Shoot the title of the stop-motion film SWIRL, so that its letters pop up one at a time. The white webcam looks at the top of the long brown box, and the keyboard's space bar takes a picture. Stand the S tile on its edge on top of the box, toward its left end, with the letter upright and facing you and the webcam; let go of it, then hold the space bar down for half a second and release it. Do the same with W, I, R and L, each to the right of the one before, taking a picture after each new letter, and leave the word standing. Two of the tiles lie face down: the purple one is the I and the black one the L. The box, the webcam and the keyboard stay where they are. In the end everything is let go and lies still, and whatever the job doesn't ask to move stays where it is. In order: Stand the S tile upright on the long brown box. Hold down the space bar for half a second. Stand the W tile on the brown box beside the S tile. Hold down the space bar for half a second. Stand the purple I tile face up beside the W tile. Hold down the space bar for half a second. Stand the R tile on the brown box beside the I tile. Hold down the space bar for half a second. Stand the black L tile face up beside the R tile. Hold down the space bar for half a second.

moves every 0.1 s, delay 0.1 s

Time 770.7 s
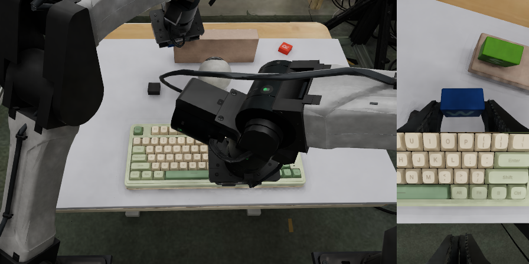C557 R518613303499598519600500504000 L488610388484583553596501528029

L528455529527511502490
L533452531529512502490
L527453528526510500490
L529452530529511499490
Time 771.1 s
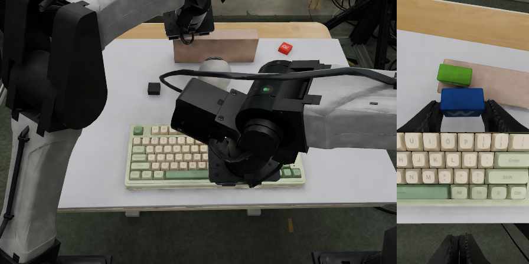C557 R518613303499598519600500504000 L496608394489574566599501515029

L528455530529511498490
L523458525526508498490
L517463516521506497490
L511470509516503497490
